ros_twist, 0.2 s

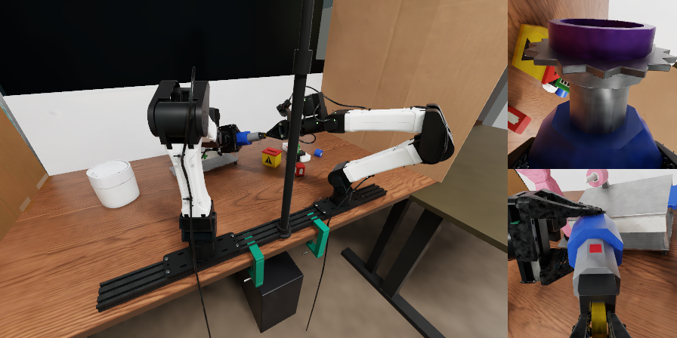R 247 -85 246, 73 59 -35, 50 -80 -33, 8. L 348 -3 202, 49 -80 -34, 45 -10 89, 54. Camera -386 284 528, 77 -37 -51, -43 -90 0

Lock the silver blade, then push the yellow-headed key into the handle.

right_twist: {linear: {x: -0.003, y: 0.000, z: 0.002}, angular: {x: 0.00, y: 0.00, z: 0.00}}
right_gripper: {position: 0.000}
left_twist: {linear: {x: 0.000, y: -0.002, z: -0.002}, angular: {x: 0.00, y: 0.00, z: 0.00}}
left_gripper: {position: 0.041}
